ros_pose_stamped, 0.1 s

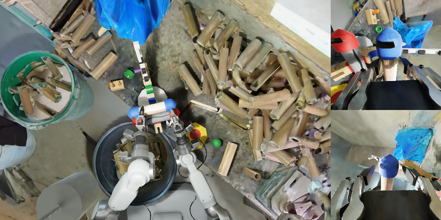R 613 -30 257, 86 31 39, 39 6 -92, 79. L 598 95 266, 84 -4 -54, 54 9 83, 45. Camera 518 -3 1321, 8 0 -100, -2 -100 0
right_pose: {position: {x: 0.6127, y: -0.0304, z: 0.2569}, orientation: {x: -0.462, y: 0.299, z: -0.505, w: 0.665}}
right_gripper: {position: 0.0790}
left_pose: {position: {x: 0.5984, y: 0.0953, z: 0.2657}, orientation: {x: 0.600, y: 0.641, z: 0.308, w: 0.366}}
left_gripper: {position: 0.0453}

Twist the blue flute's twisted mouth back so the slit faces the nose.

right_pose: {position: {x: 0.6215, y: -0.0257, z: 0.2609}, orientation: {x: -0.463, y: 0.298, z: -0.504, w: 0.665}}
right_gripper: {position: 0.0755}
left_pose: {position: {x: 0.5984, y: 0.0953, z: 0.2657}, orientation: {x: 0.601, y: 0.640, z: 0.308, w: 0.366}}
left_gripper: {position: 0.0000}
